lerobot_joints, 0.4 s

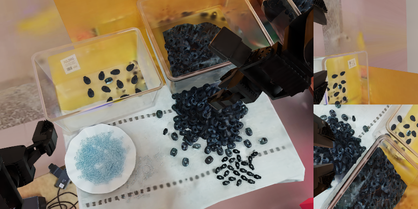R joints -40 -57 40 -114 -88 74 -28, 432 -224 141, 35 20 -92, 57 -82 4, 32. L joints -2 19 9 -141 48 81 22, 481 232 240, 81 -11 -58, -14 -99 -1, 82. Camera 172 46 879, 35 -14 -92, -37 -93 0
{"right_j1.pos": -39.5, "right_j2.pos": -57.0, "right_j3.pos": 40.3, "right_j4.pos": -113.8, "right_j5.pos": -88.5, "right_j6.pos": 74.1, "right_j7.pos": -27.9, "right_grip.pos": 38, "left_j1.pos": -2.2, "left_j2.pos": 19.3, "left_j3.pos": 9.4, "left_j4.pos": -141.0, "left_j5.pos": 47.9, "left_j6.pos": 81.4, "left_j7.pos": 22.2, "left_grip.pos": 100}

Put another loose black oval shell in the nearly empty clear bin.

{"right_j1.pos": -33.0, "right_j2.pos": -71.0, "right_j3.pos": 49.7, "right_j4.pos": -116.6, "right_j5.pos": -62.2, "right_j6.pos": 60.0, "right_j7.pos": -0.5, "right_grip.pos": 39, "left_j1.pos": -2.2, "left_j2.pos": 19.3, "left_j3.pos": 9.4, "left_j4.pos": -141.0, "left_j5.pos": 47.9, "left_j6.pos": 81.4, "left_j7.pos": 22.2, "left_grip.pos": 100}
